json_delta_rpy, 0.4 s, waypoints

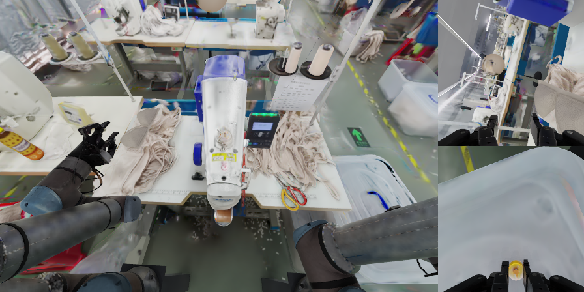R 213 -675 -81, 0 1 -100, 33 94 0, 19. L 483 438 288, 98 -3 -19, -19 -20 -96, 44. Camera 77 -1 754, 59 5 -81, 4 -100 -3

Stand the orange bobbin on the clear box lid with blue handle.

{"right": {"position": {"x": -8.3, "y": 3.2, "z": -4.0}, "rotation": {"roll": 0.0, "pitch": 0.2, "yaw": -0.2}, "grip": 0.01}, "left": {"position": {"x": -0.2, "y": 0.0, "z": 0.2}, "rotation": {"roll": 0.0, "pitch": 0.1, "yaw": 0.0}}}
